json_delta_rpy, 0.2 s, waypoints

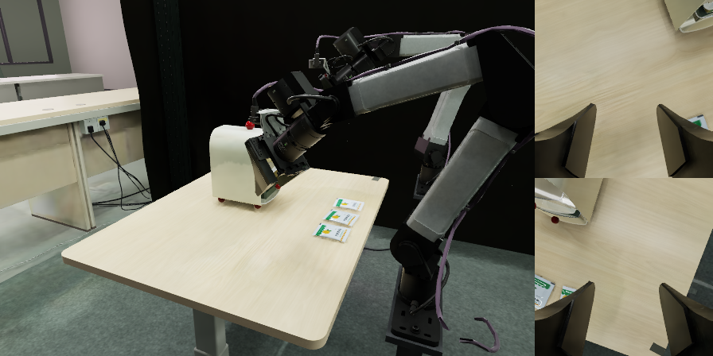R 324 -151 238, 71 25 -65, 34 -94 0, 68. L 321 233 143, 70 -26 -66, -34 -94 1, 65. Camera 23 883 419, 40 -85 -34, -91 -42 0

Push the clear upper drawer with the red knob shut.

{"done": true}
